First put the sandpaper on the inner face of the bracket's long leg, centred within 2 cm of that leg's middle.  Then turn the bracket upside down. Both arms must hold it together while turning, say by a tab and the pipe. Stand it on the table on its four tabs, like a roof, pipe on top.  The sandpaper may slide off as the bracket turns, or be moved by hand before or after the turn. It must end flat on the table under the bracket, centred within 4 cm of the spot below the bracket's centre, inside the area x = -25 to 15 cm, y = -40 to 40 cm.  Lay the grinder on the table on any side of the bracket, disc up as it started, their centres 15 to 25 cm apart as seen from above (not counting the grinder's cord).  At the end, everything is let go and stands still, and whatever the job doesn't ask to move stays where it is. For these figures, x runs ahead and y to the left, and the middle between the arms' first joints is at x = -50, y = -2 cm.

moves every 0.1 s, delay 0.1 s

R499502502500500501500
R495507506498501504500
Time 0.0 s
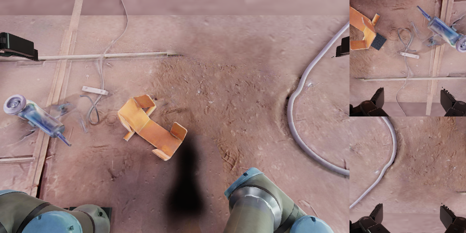C566 R596586325504587549400503503087 L414589327500589545400500500088

R489516513496502508500
R482525519494503512500
R475533523492504515500
R466542526489505518500
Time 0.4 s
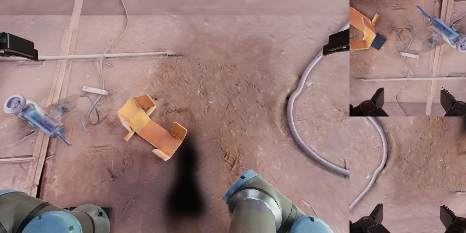C566 R590594330493590543401490506087 L414589327500589545400500500088

R457549527485506519500
R449556526482506520500
R441561522479507518500
R433566517476508516500
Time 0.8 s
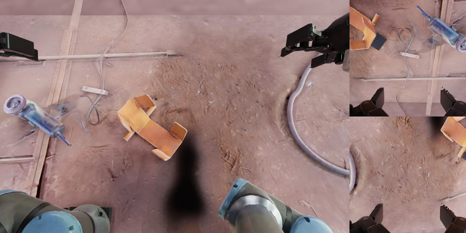C566 R573613340473593525407468518087 L414589327500589545400500500088

R427569509473509513500
R424571500472509511500
R423571490471508507500
R424569482471508503500
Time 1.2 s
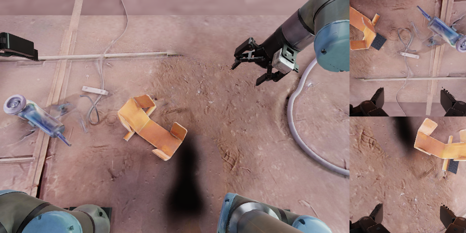C566 R546639341461592496415466540087 L414589327500589545400500500088

R428566475472507500500
R435561470474506497500
R442555466476505496500
R451548466479504494500
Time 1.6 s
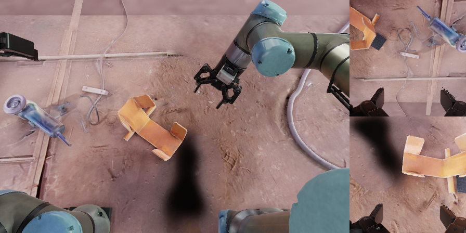C566 R521662331461586468419484556087 L414589327500589545400500500088

R462538470484504494500
R473529475488503495500
R484517484493502497500
R493508493497500499500
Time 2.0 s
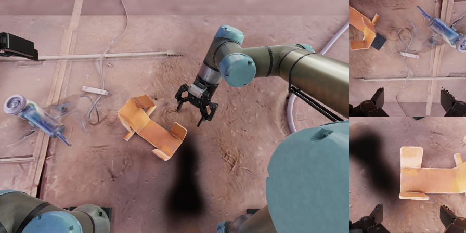C566 R510673321465582455420499561087 L414589327500589545400500500088

R498502498
hold
hold
hold
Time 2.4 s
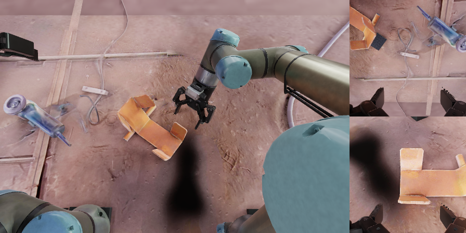C566 R509673321465582454420500560087 L414589327500589545400500500088

hold
R498503500499500500490
R497506499499500501490
R496509498498500501491
R495511497498500502500
R494512496
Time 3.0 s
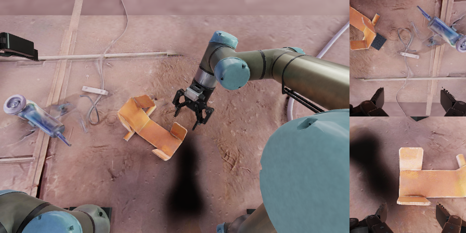C566 R508676320464581453420500560078 L414589327500589545400500500088

R494512496498499502500
R494512495
R494512495497499502500
R493511495
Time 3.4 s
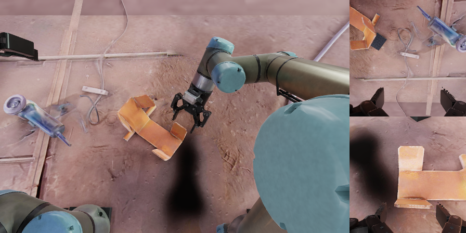C566 R506681318463579451420500559078 L414589327500589545400500500088

R494511495497500502500
R494511495
R494512493498500502500
R495510493498500501500
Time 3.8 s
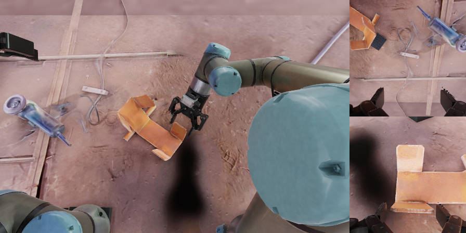C566 R504685316462577448419500559078 L414589327500589545400500500088

R495509494
R496507495498500501500
R496507495
R498505496
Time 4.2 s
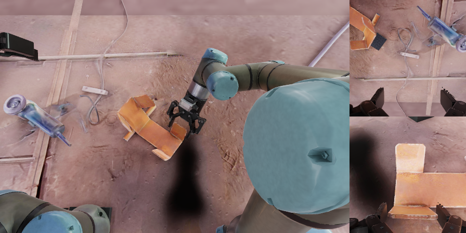C566 R502687314461575446419500559078 L414589327500589545400500500088

R498504497
R499502499499500501467
R499501499499500501467
R500500500499500500469
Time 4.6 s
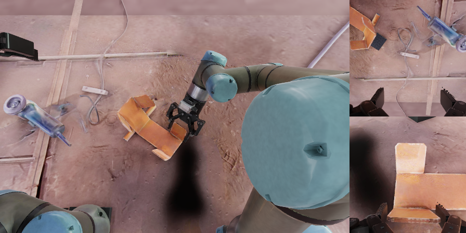C566 R502688313460574446419500559063 L414589327500589545400500500088

R500500501500500500482
R501500501500500500482
R501500501500500500482
hold
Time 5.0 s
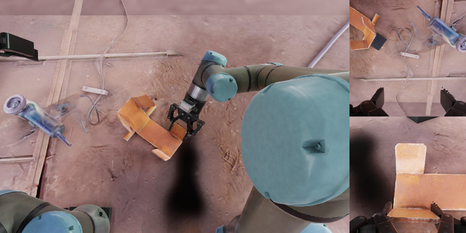C566 R502688313460574446419500559063 L414589327500589545400500500088

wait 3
R501499498
R501497495
R502497491
R502498488
R502500486
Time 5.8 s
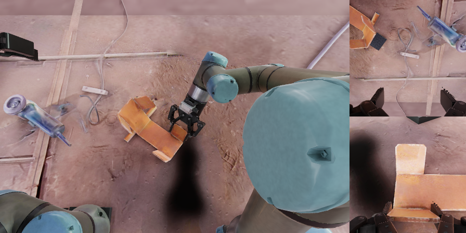C566 R502688311460574446419500559063 L414589327500589545400500500088

R503500486
R503499486
R503499486
R502499486
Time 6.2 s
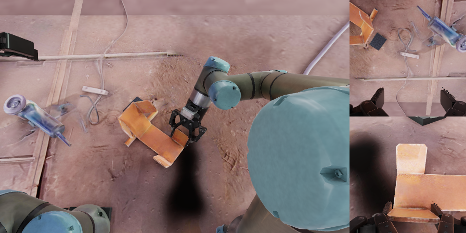C566 R504688306461574446419501559063 L414589327500589545400500500088

R502499486
R502500486
R502501486
R502501491500500500517
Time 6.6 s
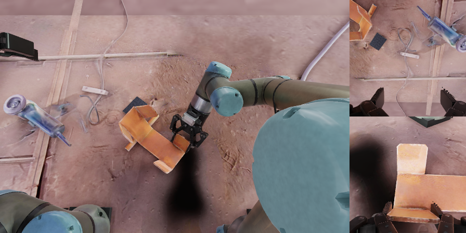C566 R504688301460574446419500559063 L414589327500589545400500500088

R501500496500500500517
R500500500500500500517
R500500500500500500510
hold
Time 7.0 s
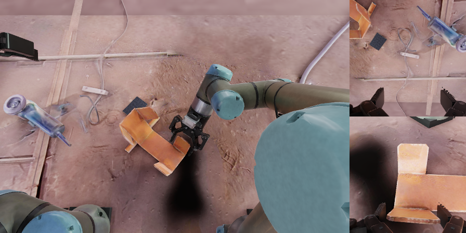C566 R505688300461574446419500559080 L414589327500589545400500500088

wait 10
R501497502
R502495503501500500500
R505489508503500499500
R507485511504500498500
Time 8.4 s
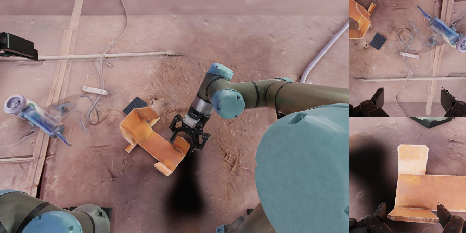C566 R505687301461575446419500559080 L414589327500589545400500500087

R509475513504500497500
R510469514504500497500
R508458511503500498500
R506451509503500498500
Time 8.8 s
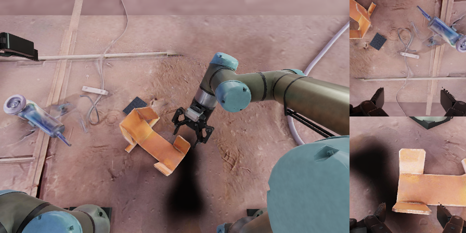C566 R509676305463578450419500559080 L414589327500589545400500500087

R502445505
R501443503
R500453501500500500507
R500463500500500500507
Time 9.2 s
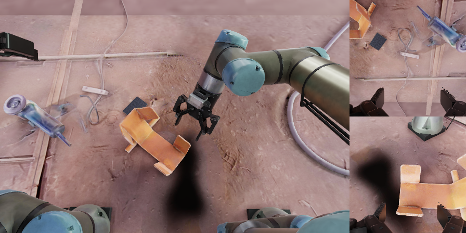C566 R509656306464580451419500559080 L414589327500589545400500500087

R500480501500500500507
R499489501
R499497501
hold
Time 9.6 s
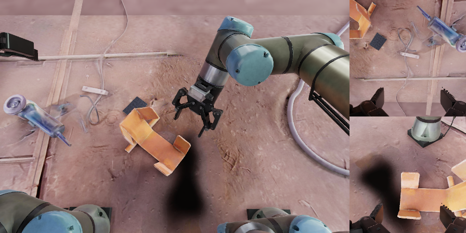C566 R509651306464579451419501559087 L414589327500589545400500500087

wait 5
R499503504501500499500
R495511516503499495500
R488524533506498490500
R477536549510497485500
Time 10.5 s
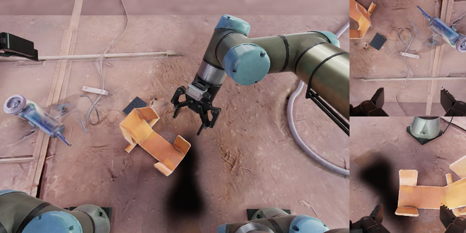C566 R507654312469583454419503559087 L414589327500589545400500500087

R466545560514498483500
R453551565517499482500
R441555566520501483500
R433556560521502486500
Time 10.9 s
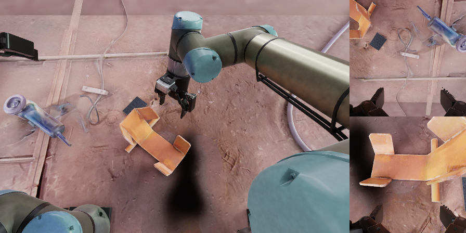C566 R492672335490595472419509559087 L414589327500589545400500500087

R430553551521503490500
R434546539519503493500
R445536527515503496500
R465523515510503498500
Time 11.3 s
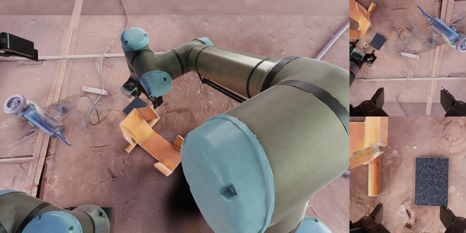C566 R467689351499600496422502563087 L414589327500589545400500500087

R485511506504502499500
R497504501
hold
R501502499
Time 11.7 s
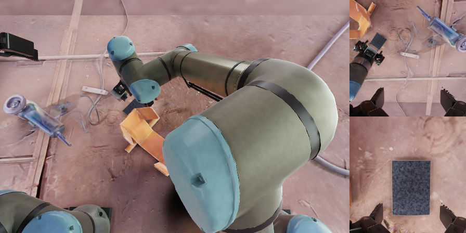C566 R464691352500600500423500564087 L414589327500589545400500500087

R501502500
R501502500
hold
hold
hold
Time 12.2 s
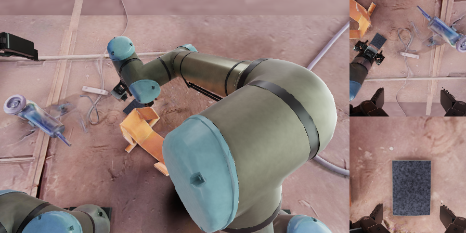C566 R464692352500600500423500564087 L414589327500589545400500500087

R499504499
R498507498500499500500
R498506498
R499502499
R500500500500500500460
R500500500500500500460
